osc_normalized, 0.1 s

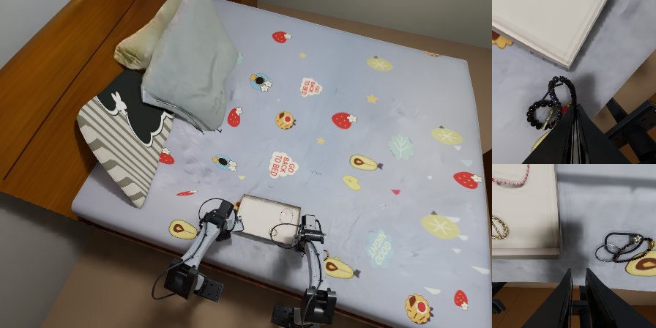R 294 -166 94, -1 0 -100, 7 -100 0, 21. L 250 195 101, 3 -5 -100, -83 -56 0, 7. Camera 42 16 1375, 41 13 -90, 31 -95 0

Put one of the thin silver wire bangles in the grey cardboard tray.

[-0.029, -0.078, -0.005, -0.006, 0.010, 0.050, 0.72, 0.040, -0.059, -0.001, -0.021, 0.017, 0.064, 0.96]
